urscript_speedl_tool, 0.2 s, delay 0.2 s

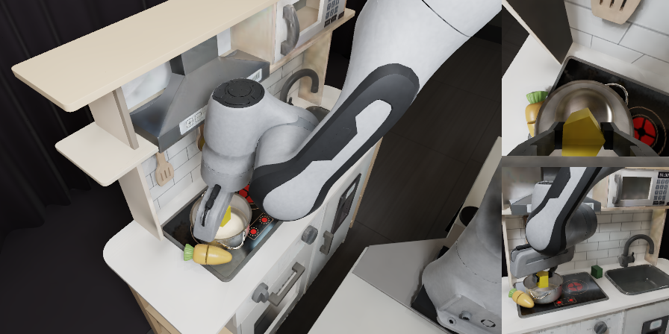R -63 564 429, -16 99 4, 29 1 96, 37. Camera 953, 0 72 69, 100 1 0

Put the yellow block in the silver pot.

speedl(in_tool([-0.007, -0.001, 0.037, -0.01, 0.01, 0.00]), a=5)
rq_move(255)
